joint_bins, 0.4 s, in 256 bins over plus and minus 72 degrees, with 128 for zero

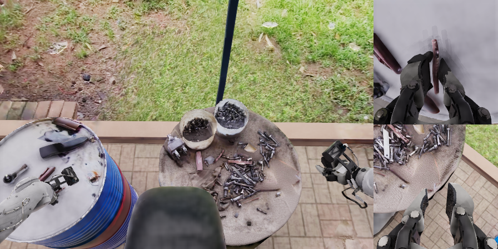R joints 98 -38 -126 -91 -1 -50 -6, 398 -492 191, 54 45 -71, 64 -76 0, 27. L joints 82 12 -58 -110 37 -19 -41, 325 517 10, 25 17 -95, -78 -55 -30, 7. Camera 64 -34 1136, 46 2 -89, 2 -100 -1

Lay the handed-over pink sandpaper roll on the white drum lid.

128 128 128 128 128 128 128 58 128 128 128 127 128 128 127 56
